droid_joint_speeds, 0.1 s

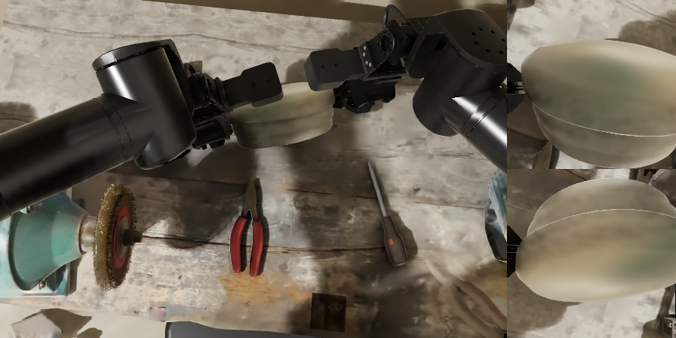R joints -83 -32 93 -70 -18 19 69, 583 -135 108, 4 30 -95, 97 22 11, 0. L joints 79 156 69 -86 71 55 -25, 535 66 106, 17 -23 -96, -96 -26 -11, 0. Camera 232 20 883, 29 -1 -96, -2 -100 0

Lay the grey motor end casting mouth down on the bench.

[0.00, -0.21, 0.00, -0.45, 0.04, 0.22, -0.30, 1.00, -0.01, -0.08, 0.06, -0.25, 0.08, 0.09, 0.40, 1.00]
